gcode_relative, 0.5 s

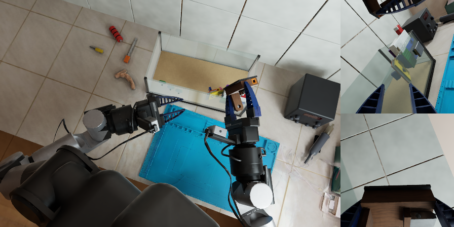R 472 43 274, 70 70 11, 14 -29 95, 88. L 368 169 139, 82 -56 -4, -47 -65 -60, 33. Camera 127 12 1055, 21 17 -96, 64 -77 0

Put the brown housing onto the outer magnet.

T1 G91 G1 X1.4 Y-17.4 Z-28.3 A28.7 B32.6 C-3.3 S47.0
T2 G91 G1 X0.0 Y0.0 Z0.0 A0.0 B0.0 C0.0 S32.9
